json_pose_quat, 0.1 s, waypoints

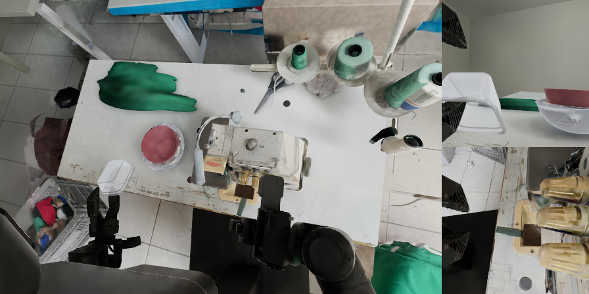R 82 -79 126, 0 43 -90, -12 -90 -42, 29. L 177 409 110, 99 10 9, 9 1 -100, 68. Camera 154 -211 858, 20 26 -94, 5 -96 -26
{"right": {"position": [0.082, -0.079, 0.126], "rotation": [0.219, -0.974, 0.056, 0.014], "gripper": 0.029}, "left": {"position": [0.177, 0.409, 0.110], "rotation": [0.547, -0.500, 0.455, -0.494], "gripper": 0.068}}

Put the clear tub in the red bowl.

{"right": {"position": [0.082, -0.080, 0.126], "gripper": 0.030}, "left": {"position": [0.189, 0.410, 0.134], "rotation": [0.561, -0.484, 0.441, -0.506], "gripper": 0.052}}
